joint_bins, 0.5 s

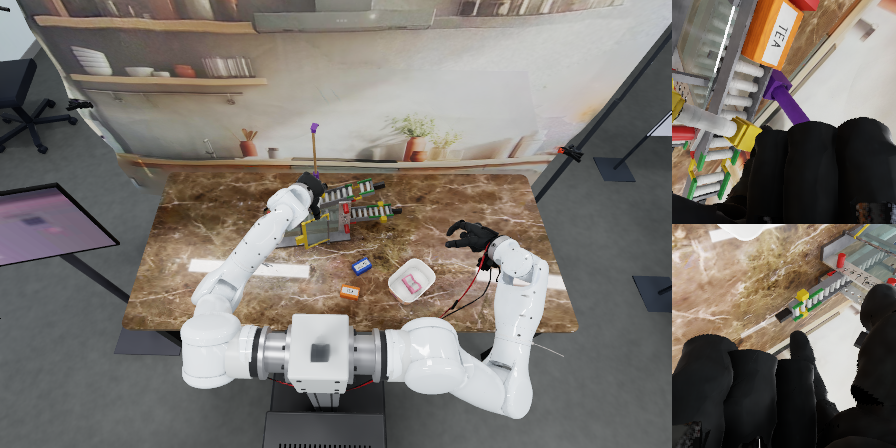R joints -104 -45 125 -103 -2 0 59, 396 -383 268, 12 93 -34, -84 28 47, 50, tips -7 -108 213, 5 -178 200, -24 -127 100, -12 -128 91, 9 -120 81. L joints 50 -71 -53 -105 79 -9 -66, 536 72 282, 12 5 -99, 98 -18 11, 87, tips -72 82 200, -36 189 204, -28 125 101, -16 123 93, 2 118 87. Camera -164 -33 1264, 53 1 -85, 3 -100 0

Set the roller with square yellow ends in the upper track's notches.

128 128 128 128 128 128 128 131 128 128 128 128 128 128 128 128 128 128 128 128 128 128 128 103 86 142 180 154 157 116 205 128 128 128 128 128 128 128 128 128 128 128 128 128 128 128
